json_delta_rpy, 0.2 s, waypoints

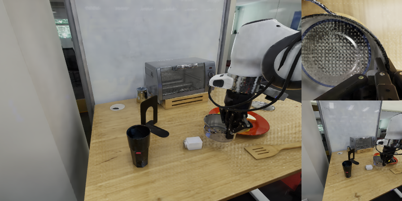R 425 49 87, 0 0 -100, -82 57 0, 5. Camera 311 525 414, 66 -62 -42, -70 -72 -3

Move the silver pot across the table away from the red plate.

{"arm": {"position": {"x": -2.2, "y": 21.5, "z": -0.9}, "rotation": {"roll": 0.2, "pitch": 0.1, "yaw": 0.1}, "grip": 0.00}}
